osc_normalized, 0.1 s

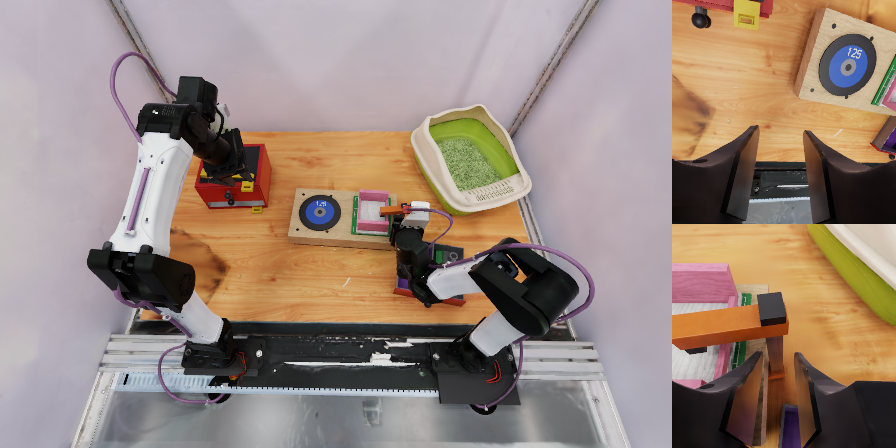R 343 -157 87, 98 -8 -18, -8 -100 1, 25. L 347 254 272, 43 -11 -90, 18 -96 20, 39. Camera -115 11 854, 50 2 -86, 2 -100 -2

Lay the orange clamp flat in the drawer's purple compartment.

[-0.001, 0.002, -0.001, 0.000, 0.000, 0.000, 0.41, 0.000, 0.000, 0.000, 0.000, 0.000, 0.000, 0.08]
